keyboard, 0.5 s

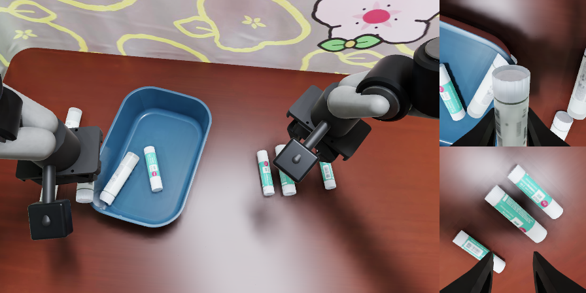R 161 497 225, -10 99 -5, -76 -4 65, 32. L -179 508 180, 7 100 2, -99 8 -8, 23. Camera 601, 4 91 41, 100 -5 0

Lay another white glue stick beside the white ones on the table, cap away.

R> a71 s6 i2 q14 l1 L> a18 f3 w1 l2 x10
